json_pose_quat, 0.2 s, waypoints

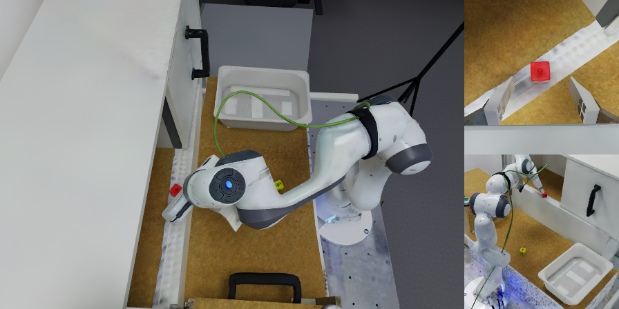R 590 125 315, 41 -29 -86, -56 -83 1, 79. Camera 452 422 1139, 0 -45 -89, -100 -3 2
{"arm": {"position": [0.590, 0.125, 0.315], "rotation": [0.080, 0.923, -0.283, 0.249], "gripper": 0.079}}

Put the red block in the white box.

{"arm": {"position": [0.607, 0.111, 0.283], "rotation": [0.076, 0.924, -0.280, 0.248]}}
